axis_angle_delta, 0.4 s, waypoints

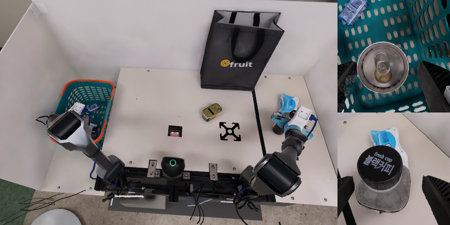R 274 -485 264, 69 -40 -60, -50 -87 1, 92. L 252 495 135, 43 -11 -90, -28 -96 -1, 82. Camera -197 44 1093, 50 3 -87, 6 -100 0

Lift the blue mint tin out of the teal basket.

right position: -4.2 4.0 2.4; rotation: 0.81 0.57 0.12 4.3; gripper: 9.3
left position: -2.4 0.2 4.9; rotation: -0.56 0.36 0.75 3.9; gripper: 8.2
